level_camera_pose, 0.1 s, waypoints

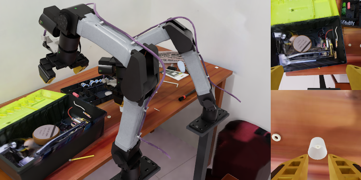R -55 689 1048, -1 100 0, 63 0 78, 26. L -243 427 820, -33 89 32, 72 1 70, 93. Camera 733, 0 51 86, 100 0 0
R486672512499600500563500578026 L439607455467589532572501570093

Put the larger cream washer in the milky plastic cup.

R490661516492600504561502580027 L442613460470591528581509558093
